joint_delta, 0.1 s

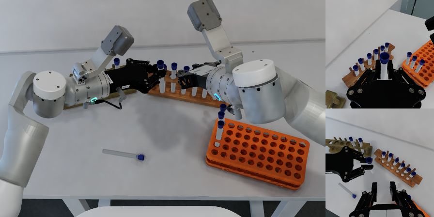R joints 75 36 -62 -110 119 45 -62, 518 -27 281, 68 34 -65, 45 -90 0, 25. L joints -42 30 29 -88 -28 35 -41, 569 37 224, 49 -81 -32, -85 -52 0, 12. Camera 24 7 878, 56 3 -83, 1 -100 -3

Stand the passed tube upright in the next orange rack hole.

R519506481501506488509501 L494487515489505510501488
